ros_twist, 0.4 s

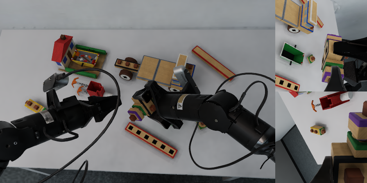R 235 11 254, 31 68 -66, -47 -50 -73, 63. L 209 92 335, 50 -73 -47, -19 -62 76, 51. Camera 1 -6 849, 41 6 -91, 1 -100 -6

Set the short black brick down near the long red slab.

right_twist: {linear: {x: 0.023, y: 0.034, z: -0.032}, angular: {x: 0.31, y: 0.56, z: -0.36}}
right_gripper: {position: 0.022}
left_twist: {linear: {x: 0.023, y: 0.006, z: -0.052}, angular: {x: 0.19, y: -0.08, z: -0.06}}
left_gripper: {position: 0.050}
